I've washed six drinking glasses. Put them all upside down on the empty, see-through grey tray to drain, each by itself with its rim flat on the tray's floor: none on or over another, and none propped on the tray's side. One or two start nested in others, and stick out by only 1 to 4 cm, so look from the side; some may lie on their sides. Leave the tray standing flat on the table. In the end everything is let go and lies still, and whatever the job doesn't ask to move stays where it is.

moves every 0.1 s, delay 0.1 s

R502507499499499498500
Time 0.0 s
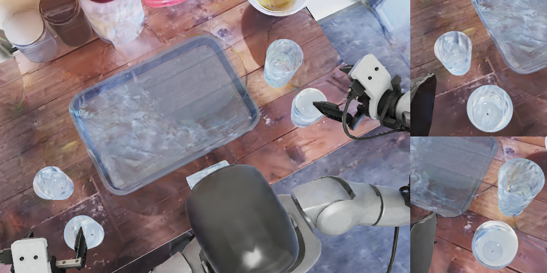C575 R554688325435558549562503579080e594681270 L433690260491559580599500511080e456686199

R505514499498497496500
R511529498496493491500
R516539498495489488500
R517546498495485486500
R517547499496483486500
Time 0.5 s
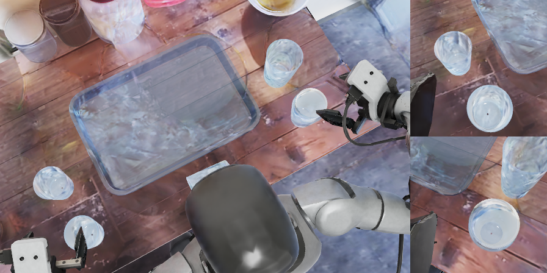C575 R558700323437568537553503585080e594680266 L433690260491559580599500511080e456686199

R510538501497488490500
R503530502498493494500
R498515502500497497500
R499506502
hold
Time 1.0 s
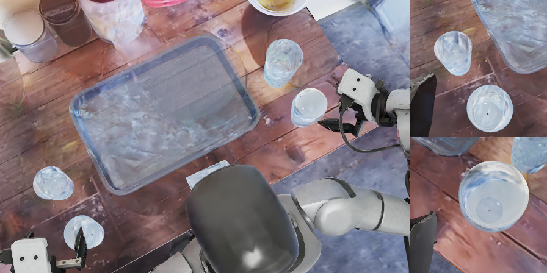C575 R560711324439575528544502590080e594681266 L433690260491559580599500511080e456686199

hold
hold
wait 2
R498504502499498497500
R495508503498497494500
R492516504496495490500
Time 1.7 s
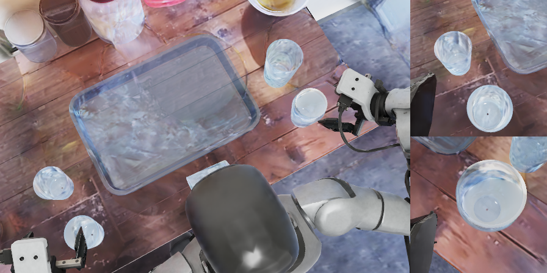C575 R559712325441577526541500591080e594680268 L433690260491559580599500511080e456685199

R491522504494495488500 Le506493494
R491521502494495489500 Le508492493
R493519501495497491500 L500498501
R494516500496499494500 L500496502
R493516501497499496500
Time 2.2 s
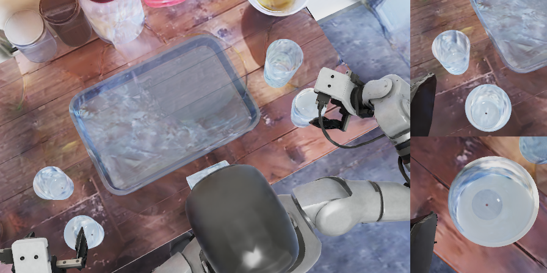C575 R556720326453586518536500593080e594677276 L434690261492558581599500510080e458684197

R493515501 Le507491494
R493515500 Le508490493
R495510500499500501460
R497505499499500501460 L500497501
R498501499500500501460
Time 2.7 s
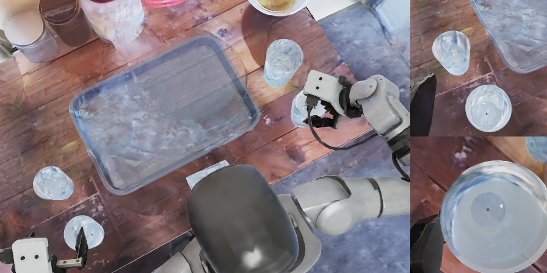C575 R554725327455587517535500594065e593677279 L434690261491559581599500510080e459682196

R499501499499500501460
R499501499499500501460
R499501499499500501460
R499501499
hold
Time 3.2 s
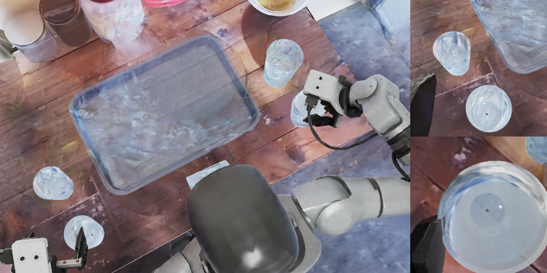C575 R554725327454587517535500594065e593677279 L434690260491559580599500511080e460682196

hold
hold
hold
R500493499 L501500502501501499500
R500485499 L502500504502502498500
R501470500 L505500507505504495500
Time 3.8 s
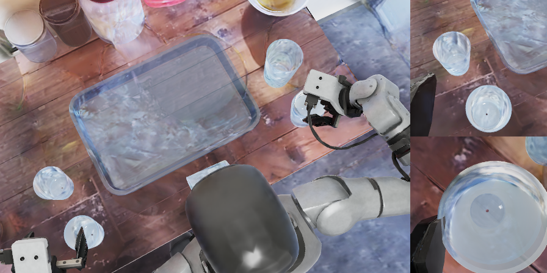C575 R555724326454588515536503593065e593676279 L434690261492558581599500510080e459682196

R499457503 L507501510506506493500
R498451504503499500490 L510500514508508491500
R498449504503500500490 L512500516509510489500
R494451503507497502490 L515499520511513487500
R491454502510495505490 L517499521512514486500
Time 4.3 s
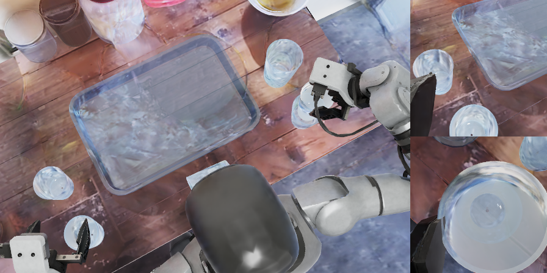C575 R554706326454588515534502594065e593672280 L437689266507547588599487499080e457685198

R482461501517489509490 L519498523512516485500
R474467499521483512490 L519497523512516485500
R468472497524479514490 L519497524512517485500
R466475496525477515490 L519497523512517485500
R465479495524476515490 L520496524512517485500
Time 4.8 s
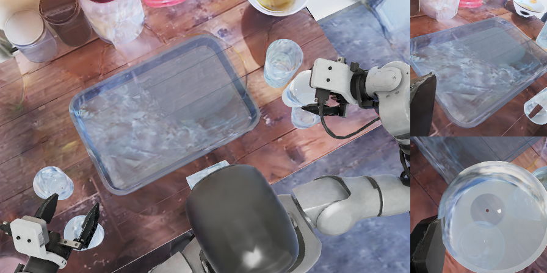C575 R543693325435572524513480597065e593676280 L444688276534526591592469474080e453689203

R465482494523475515490 L520495523512517484500
R464483493522475515490 L520494523511518484500
R464484492522475516490 L520494523511518485500
R464485492521476516490 L520494523510518485500
R464486492521476517490e493514515 L520494523510518484500
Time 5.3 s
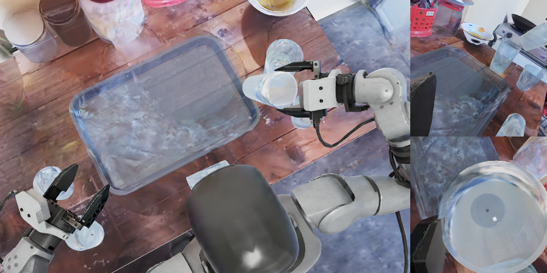C575 R526685322412546514487450586065e591686283 L450685287557500582574458448080e447692211

R465486493520476518490 L520494522509519484500
R465486491519476519490 L519494522509519484500
R464487491518476520490 L519495522508518484500
R464489490517476519490 L519495522507518484500
R464490490517476520490 L519495521506519484500
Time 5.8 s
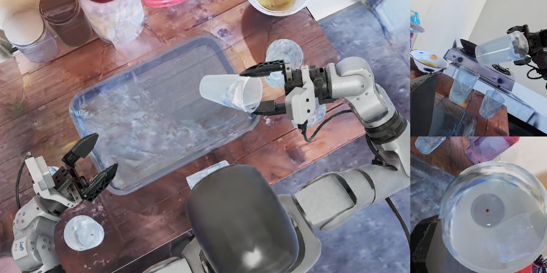C575 R510678319402518489479423560065e583694293 L457682297572472564548453426080e442696226

R464491489516476520490 L518493521506519485500
R464493488516477521490 L517495520504517487500
R464494488516478520490 L516494518504516489500
R468494489515481519490 L514494514504513491500
R472494490513483517490 L512493512504512493500
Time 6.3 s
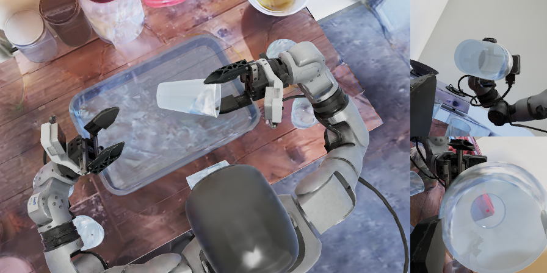C575 R494673314409493458491407535065e564703306 L463679306575451544519453414080e442702242

R480496492510488513490 L510493508503509495500
R485496493508491510490 L509493506503507497500
R493497495506495506490 L507494502503505499500
R496495496504497504490 L507493500503504501500
R499495497502499502490 L506493498503503502500
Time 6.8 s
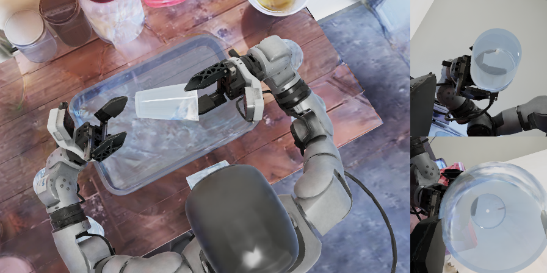C575 R489673313416486448499404527065e551704310 L464679309574445539510452413080e443704248

R499493496502499502490 L506493497503503502500
R499493496502499502490 L506492497503503502500
R500493496502498503490 L506492497503503502500
R500494497502499502490 L505494498502502502500
R500496497 L503496499
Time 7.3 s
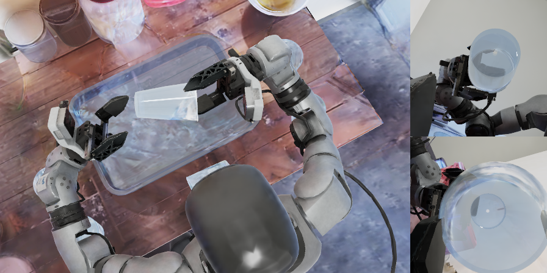C575 R488672312416486447500403525065e551704310 L466677309575445536509454412080e443703249

R500498499 L502498499
hold
hold
hold
hold
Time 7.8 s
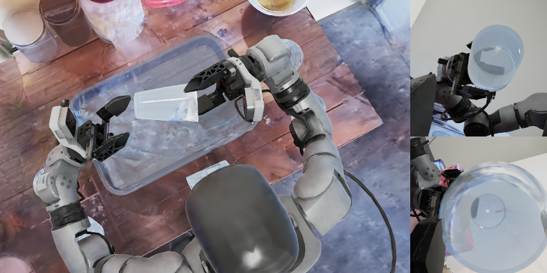C575 R488672312417486446501403525065e551704310 L466677309576446536509455411080e443703249

L506497501
L514494502
L524487504501502500500
L531483506
L528483507
L522485505
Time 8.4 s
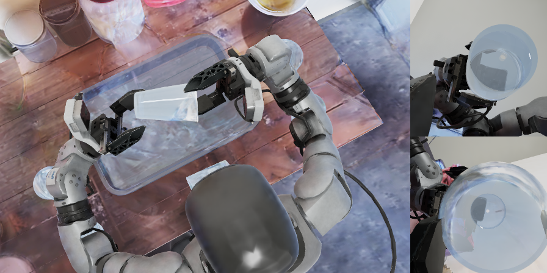C575 R488672312417486447501403525065e551704310 L476673311577446535508454411080e445705250

L512490503500500500460
L505494501500500500460
L501497500501500499460
L500498500501500499460
L500498501501500499460
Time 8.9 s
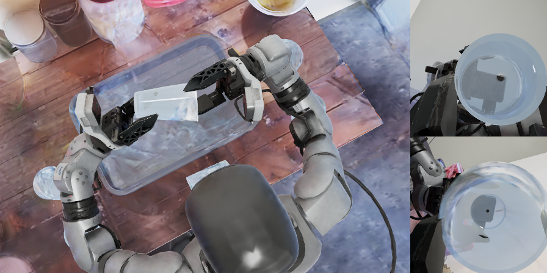C575 R488672312417486447500403525065e551704310 L479671312577447535508454411051e446705252

L500498501500500499460
R500500499500499500516
R500500499500499500516
R500500499500499500514
R499502500 L499498498
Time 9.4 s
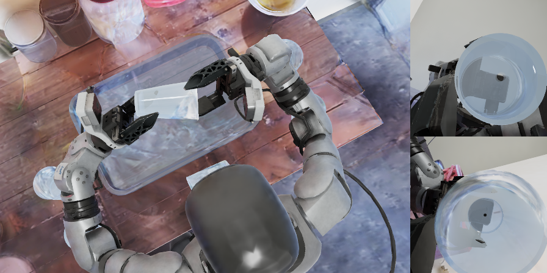C575 R488671311417485446501403524079e551704310 L479671312577447536509454412051e446705252

R500502501 L499499499
hold
hold
R507502505
R514503509
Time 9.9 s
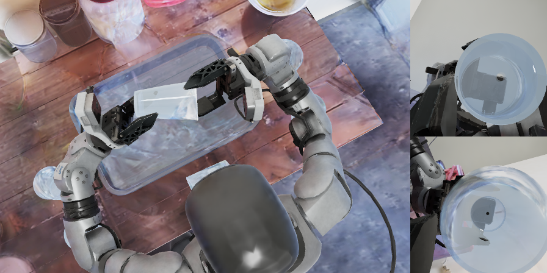C575 R489672312417486446500403525079e553704309 L479671312577446535508454412051e445705252

R528507515496505498500 L494500500500499501490
R538511518492509496500e539497490 L488500500500499502490
R542515514486516492500e557499476 L486506505498497509490
R541514507482519491500 L488512510495495515490
R538515502479522490500 L491520516492493522490
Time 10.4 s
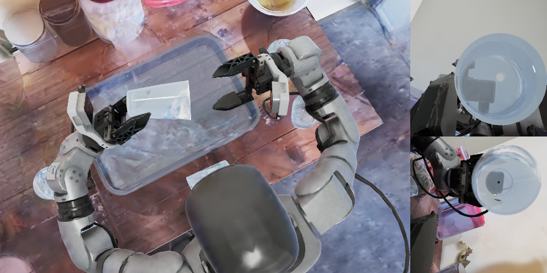C575 R504680318408488463495409542079e568702302 L475671313579452537514455412051e444702253

R538512502480523489500 L494526520490492525490
R537512503480524489500 L494530522489491528490
R537511503479524489500 L494532523488491529490
R536512504479524488500 L494534523488490530490
R536513504479523487500 L494535524488490530490
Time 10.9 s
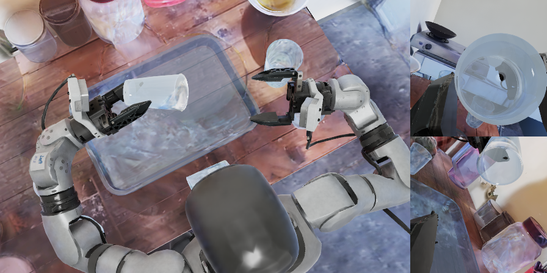C575 R523692320400504504500435576079e589693278 L473681322586495550543455422051e441692257

R536513504479523487500 L493536523488490530490
R537515504478523487500 L492536523488490531490
R538516505478523487500 L492537522488490531490
R539518505477522486500 L492538523488491531490
R539520505476522486500 L491540522489491531490
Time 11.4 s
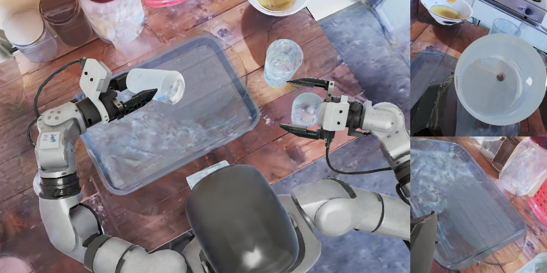C575 R538700321408528529517462591079e593681263 L472693330575534556566467432051e442686262

R539521505476522485500 L489541522489491532490
R540523505475522484500 L488544521490491532490
R541525505475522484500 L488545521490491531490
R537525505477520485500e499480504 L487545518492492527490
R535525505479518486500 L487542515494493524490
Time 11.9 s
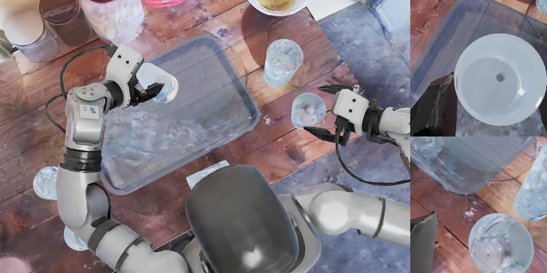C575 R553711321428559537539491592079e593669259 L472711338550569553580487441051e447683271

R527523505484514489500 L486533511497495517490
R521521505489511491500 L488525507499496511490
R513513504495507494500 L489514504500497506490
R510507501497504496500 L492507503500498504490
R508502500499502498500 L493501503501498503490
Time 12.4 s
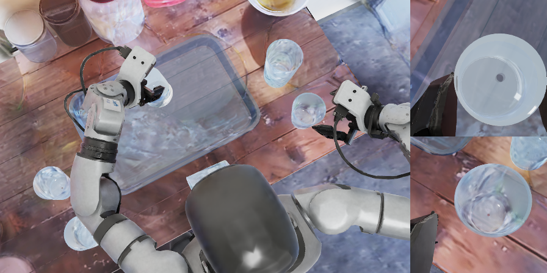C575 R559718322439571535550501587079e593666263 L470720340539576551583495444051e450685274

R507501500 L494500503501498503490
R506501501 L494499503502499503490
R506501501 L495499502501499503490
R505500501 L496499502501499503490
R503500501 L497499501
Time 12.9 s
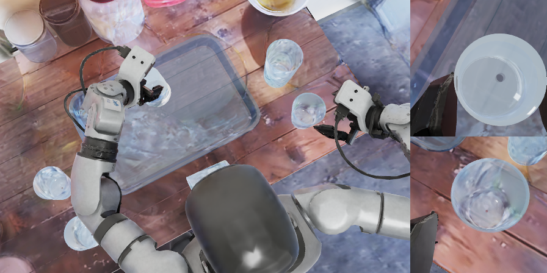C575 R561719323440572535551501586079e593666263 L469721340537577552583497445051e450685274

R502499501 L498499501
hold
hold
hold
hold
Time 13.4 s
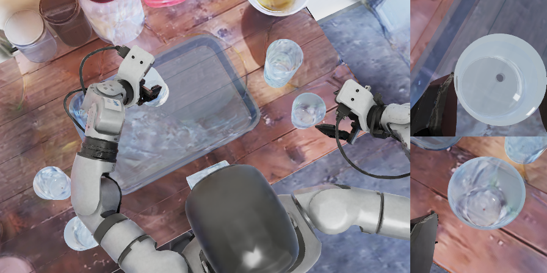C575 R561718323440572536551500586079e594666263 L468721341536577552584498445051e450685274

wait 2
R498506500 L501504500
R496512501 L500509500
R491524502 L500516500
R488533503500500499500 L500522499
R487534503 L500521500
R488532502 L499517500
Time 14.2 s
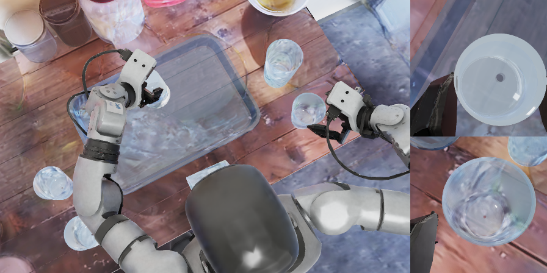C575 R557727325440571537551499586079e594670267 L468726341537577552583498444051e450688274

R489526502 L499513500
R490521502 L499512499
R494514499498501499460 L499509499499500499530
R497508497498500499460 L499507499499500499530
R499504497499500499460 L499505498499499500525
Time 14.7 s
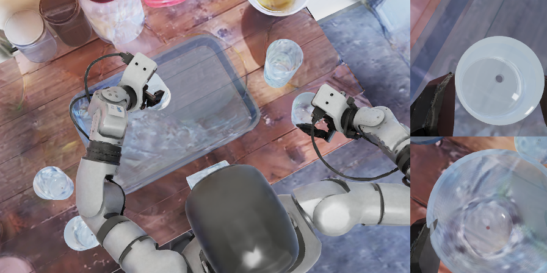C575 R554733327441571537552499586070e594674272 L468729342536576554583499445072e451690273

R499503497499500500460 L499506497498499500507
R499503497499500500460 L500506497
R499503497 L499506497
R499503497 L499506497
R499495497 L499499496
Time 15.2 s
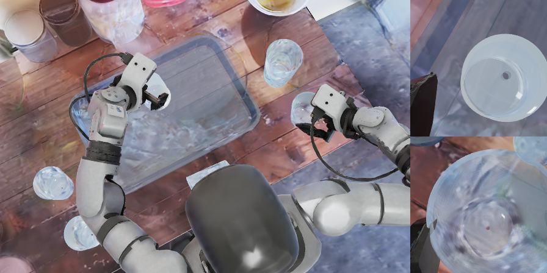C575 R553733327440571538552498585070e594674271 L468729341536576553583499445079e450690273

R499488497 L498492496
R491476495499499508490 L497480493
R479466496501498518490 L496469492
R465458497504496530490 L498460486506502491500
R459457495504494535490 L501457480510503484500
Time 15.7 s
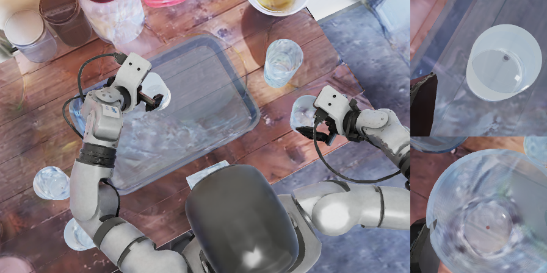C575 R550727323432565534551508586070e594674269 L465722338536576554584499446079e447688269

R456458493504494537490 L504455477514504477500
R455459491502493537490 L509454478516506475500
R454459490501492537490 L509455479517507474500
R454458490500491538490e494535505 L507454479518507474500
R454458490499491538490e491539508 L506455478518507475500
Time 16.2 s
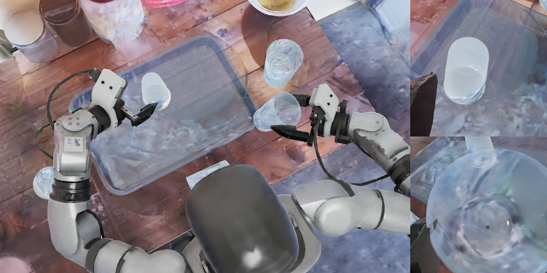C575 R530712320406521527532529590070e593685268 L465707328560549563578482440079e441692257

R454459490498491537490 L505455478519507475500
R453459489497489535490 L504456477519507475500
R453458491497489536490 L503457477519507475500
R452457492496489536490 L501458476519507475500
R452457493494489535490 L501459475518507475500
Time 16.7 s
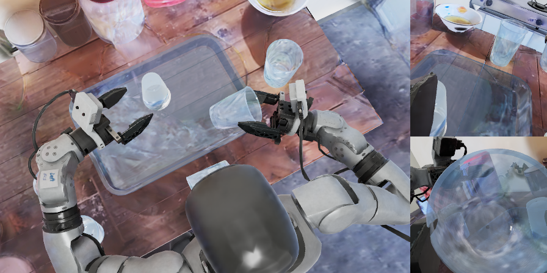C575 R508695317405470513500541591070e583703276 L467693319576508565564471429079e441699247

R452459495492488533490 L501461475517507476500
R452458496491488533490 L500464475517507477500
R456462497491489529490 L500469478515507480500
R461465498492490526490 L500474481512506483500
R471473499495493519490 L500480485509505488500
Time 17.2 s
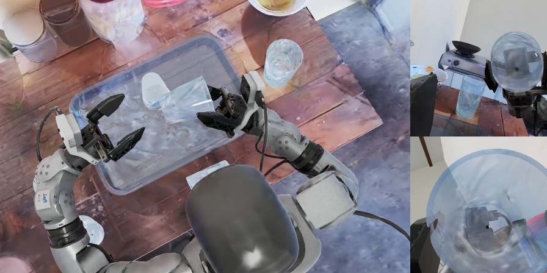C575 R487678316426433506466544583070e562718285 L467680311577471556548470418079e443705243

R479478500496495515490 L500485488506504490500
R491486499498497509490 L500491492504503494500
R497489498500498506490 L500495494502502497500
R502490496502499504490 L501498496
R502490496502499504490 L501498497
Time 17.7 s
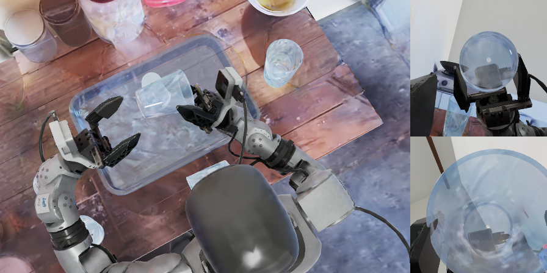C575 R482675317432427508460545580070e552720288 L467676308576463552544471415079e444706243

R502489496502499504490e494501499 L501499497
R502489496502499505490 L501499497
R503490496502499504490 L500499498
R502494497502500502490
R501496499
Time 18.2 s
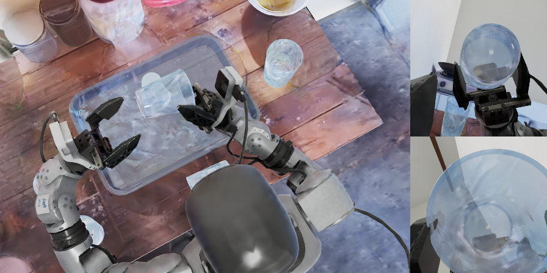C575 R482673316435424506457543579070e551720287 L467676308577462552543471414079e444707242

hold
hold
hold
hold
hold
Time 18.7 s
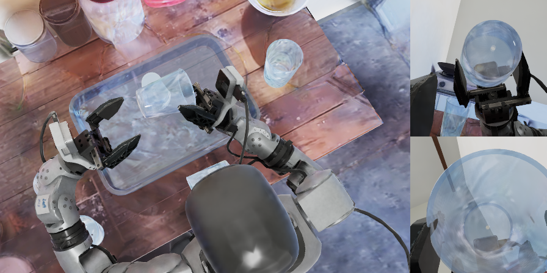C575 R482672316435424506458543580070e551720287 L467676308577462551543471414079e445707243

L506498504
L512496508
L522492513
L529490516500500500500
L528491515
L524493512
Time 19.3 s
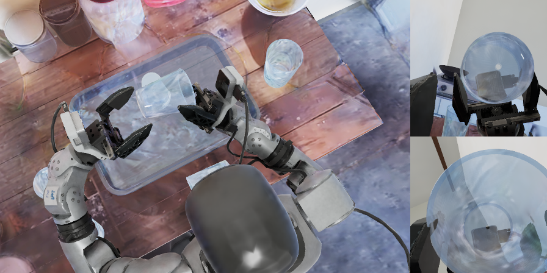C575 R482673316435424506458543580070e551720287 L474672313576461552544472415079e446707247

L514497507499501500460
L508500503499501500460
L504501501499501500460
L504501501499501500460
L504501501499501500460
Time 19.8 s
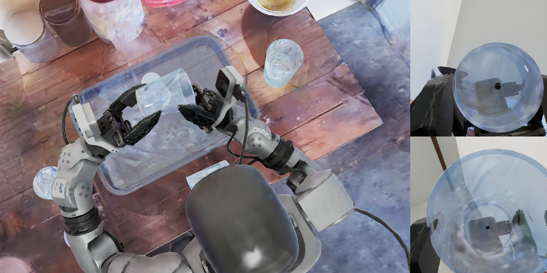C575 R482673317435424506458543580070e551720287 L477671314576461552544472415055e447708249

L504501500499501500460
R500501499500500500514 L503501500
R500501499500500500511 L503501500
R499501499500499500510 L502502500
L499497499
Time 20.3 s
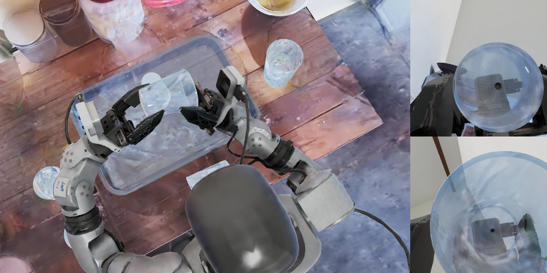C575 R483672316436424505457542580079e551720287 L478673315576463552543469415055e447708250

R499502501 L498496499
R499502501 L498497499
R499502501 L499498500
R504508500 L499498500
R510514500
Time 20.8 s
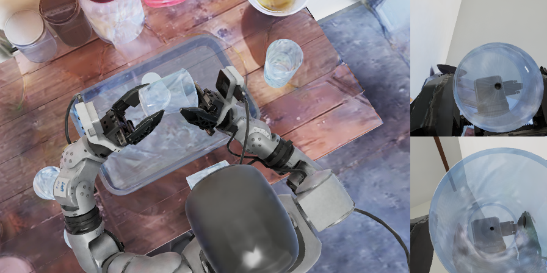C575 R483673316435424505457542580079e553720287 L478672315576461552543470415055e446708249

R522523501501502496500 L492499498500499502490
R532528504503503492500 L484499495499499503490
R543526513506507483500 L473506498493496509490
R549519518509509476500 L466513501488494515490
R551515522510510471500 L462522506483492522490
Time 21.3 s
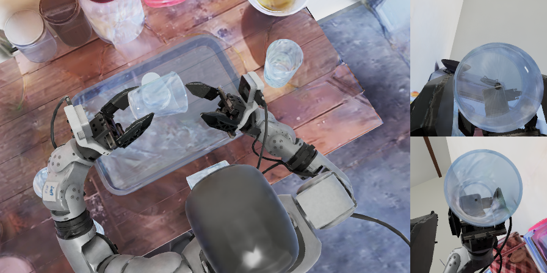C575 R496687319421440507472546584079e567715283 L471673313578472556549471418055e443703248

R551512524510510471500 L460529510480490525490
R550510525510511471500 L463536513478489526490
R550509527510511470500e533461494 L464540515477488527490
R549510529510512470500e526462495 L468542516476488527490
R550511531510512468500 L469544516475488528490
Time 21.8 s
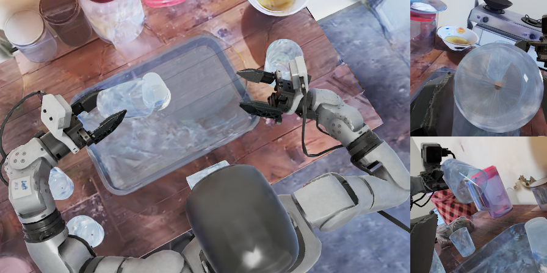C575 R517695329403481514505541591079e586698282 L457684318571520567570475433055e438689248

R550513532511511467500 L471549516475488528490
R550512533511511467500 L471551516476487529490
R549513534511511467500 L474557517476487529490
R549513534511511467500 L476561518476487529490
R543513532510509470500 L479562516480488525490
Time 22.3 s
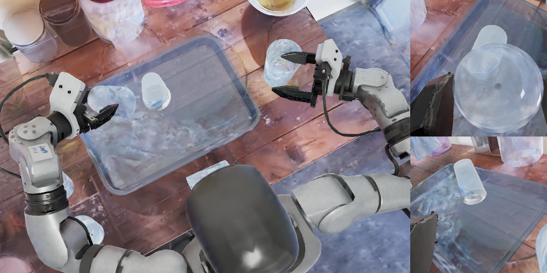C575 R537705341408528527533520592079e591685283 L449704325546565560585488449055e439683256

R539514530509508473500 L481560512484489522490
R527514523507506480500 L484546507491492514490
R519514518506505486500 L488535503495495509490
R510508511504504493500 L488518501498496505490
R507500508503502496500 L492506501499498503490
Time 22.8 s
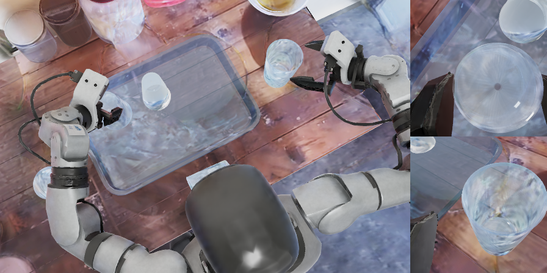C575 R547713348421550535542503591079e591680285 L446723328529580552590496456055e442687262

R505495506502502498500 L492500501500498503490
R504494506 L493500501500498503490
R504494505 L494499501501498503490
R504494505 L494498501
R503494504 L496498501
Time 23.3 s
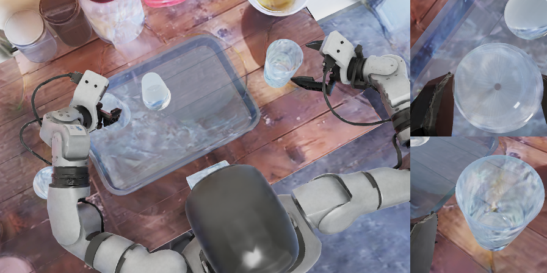C575 R548713348422551536543502590079e591680286 L445724328527581552590497457055e442687263

R501495503 L496499500
R501497502 L497499500
L498499500
hold
hold
